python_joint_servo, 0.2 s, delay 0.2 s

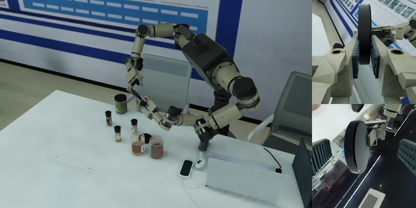R joints 34 83 126 66 67 52 79, 486 13 302, 9 99 -12, -66 16 74, 74. L joints -5 99 65 64 114 101 19, 498 92 299, 14 -99 0, -73 -10 67, 12. Camera 927 1531 1276, -29 -77 -56, -94 35 0
right.servo_j([0.586, 1.446, 2.201, 1.153, 1.172, 0.911, 1.383])
right.gripper.move(0.074)
left.servo_j([-0.084, 1.730, 1.134, 1.117, 1.989, 1.759, 0.339])
left.gripper.move(0.012)

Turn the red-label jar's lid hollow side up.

right.servo_j([0.608, 1.435, 2.204, 1.210, 1.213, 0.881, 1.457])
right.gripper.move(0.075)
left.servo_j([-0.084, 1.719, 1.150, 1.111, 1.972, 1.750, 0.454])
left.gripper.move(0.000)
